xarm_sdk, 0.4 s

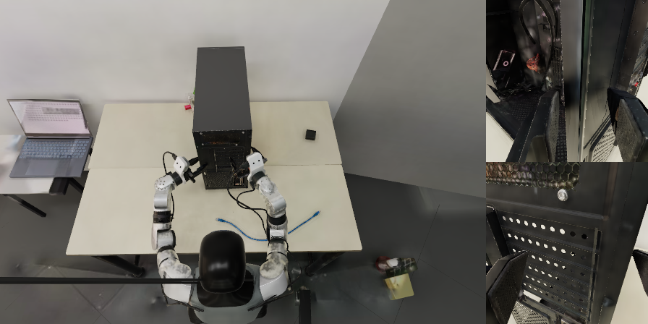R 424 -58 303, 88 46 -8, 46 -89 -1, 82. L 437 90 235, 64 -77 -8, -77 -64 0, 34. Camera -112 -33 1160, 51 -3 -86, -3 -100 2
right.set_servo_cartesian([423.9, -57.5, 302.8, -172.7, -85.3, 20.1])
right.set_gripper_position(850)
left.set_servo_cartesian([436.8, 89.9, 234.9, 178.8, -85.2, -49.1])
left.set_gripper_position(356)

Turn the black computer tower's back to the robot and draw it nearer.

right.set_servo_cartesian([416.6, -71.0, 301.6, -170.1, -85.5, 18.2])
left.set_servo_cartesian([436.8, 91.0, 236.4, 175.6, -85.2, -46.5])
left.set_gripper_position(604)
